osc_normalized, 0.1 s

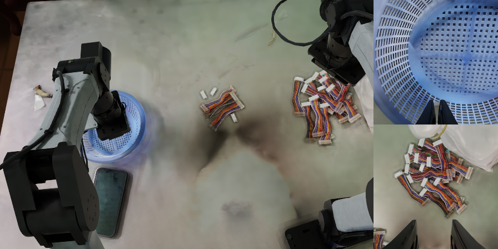R 275 -320 193, 10 -22 -97, -90 -44 1, 31. L 361 144 60, -7 2 -100, 100 2 -7, 6. Camera 2 -2 864, 37 -1 -93, -30 -95 -11

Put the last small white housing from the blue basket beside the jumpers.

[0.000, 0.000, 0.000, 0.000, 0.000, 0.000, 0.35, 0.003, -0.001, -0.001, 0.000, 0.000, 0.000, 0.92]
